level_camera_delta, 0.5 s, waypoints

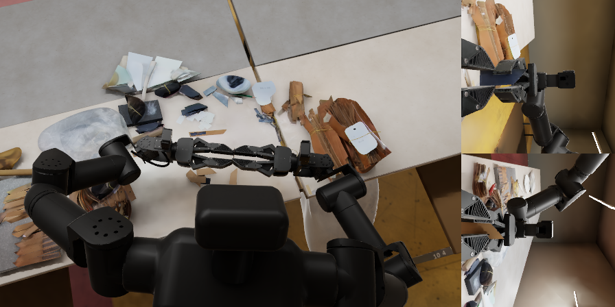R 35 1090 388, -99 1 11, 11 2 99, 21. L 16 1114 390, 99 0 -11, -11 -1 -99, 23. Camera 1295, 2 94 34, 100 -2 0

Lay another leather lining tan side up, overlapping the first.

R509504499492500500490 L479500502500500500511
